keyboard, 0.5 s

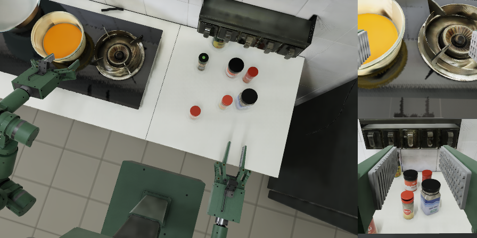R 181 813 36, 26 16 95, 97 0 -26, 41. L -405 877 359, 21 65 73, 97 -3 -26, 85. Base. Camera 1135, 0 99 16, 100 0 0

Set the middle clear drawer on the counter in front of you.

R> x1 B 24 7 -0.1
